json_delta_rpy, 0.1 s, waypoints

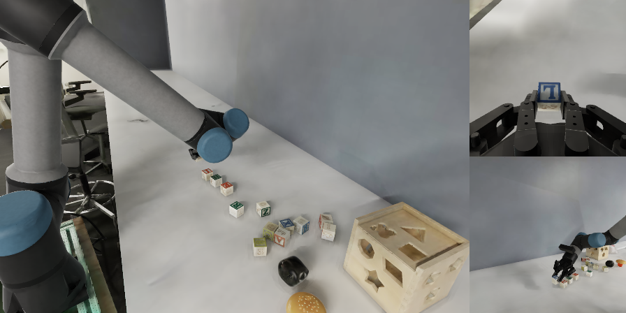R 508 189 75, 0 77 -64, 100 0 0, 28. Camera 94 -568 495, 54 71 -45, 80 -61 0

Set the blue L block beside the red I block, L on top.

{"arm": {"position": {"x": 0.5, "y": -2.2, "z": -45.3}, "rotation": {"roll": -0.2, "pitch": 0.1, "yaw": 0.0}, "grip": 0.00}}
